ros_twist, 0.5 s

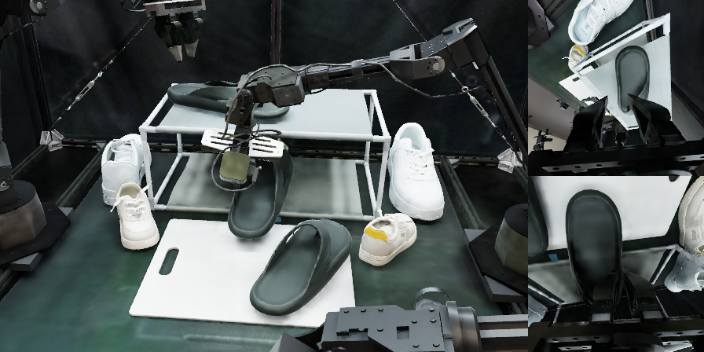R 131 57 86, 23 13 -96, 0 99 13, 6. L 273 184 302, -15 -12 -98, 91 -40 -9, 38. Camera -745 -72 582, 88 8 -48, 9 -100 1

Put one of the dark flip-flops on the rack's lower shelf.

right_twist: {linear: {x: 0.068, y: 0.000, z: 0.001}, angular: {x: 0.01, y: -0.56, z: -0.06}}
right_gripper: {position: 0.000}
left_twist: {linear: {x: 0.000, y: 0.000, z: 0.000}, angular: {x: 0.00, y: 0.00, z: 0.00}}
left_gripper: {position: 0.038}
